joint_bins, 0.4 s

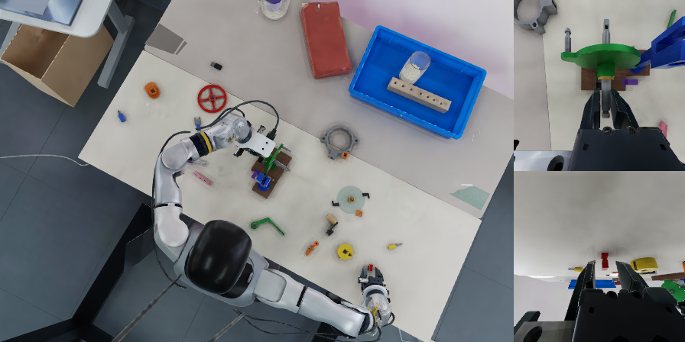R joints -5 -97 84 22 -82 37 -37, 149 -391 20, 60 18 -78, -27 96 2, 30. L joints -82 42 -79 26 -34 19 -64, 327 40 80, -5 -48 -88, -99 13 -2, 12. Camera 49 -72 1468, 16 7 -98, 40 -91 0

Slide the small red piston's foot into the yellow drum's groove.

127 127 128 127 126 125 129 0 128 128 128 128 128 128 128 0
